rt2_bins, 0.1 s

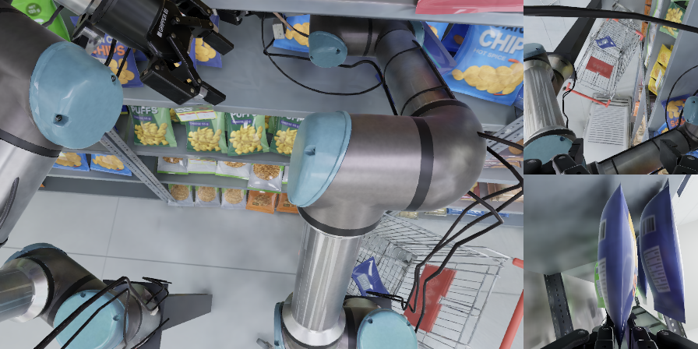R 681 117 170, 2 97 -23, -95 9 30, 15. L 350 27 415, -10 -70 -71, 99 -3 -11, 80. Camera 75 -41 840, 31 2 -95, 6 -100 0

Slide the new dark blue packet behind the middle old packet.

0 128 131 128 128 128 129 255 128 128 128 128 128 128 22
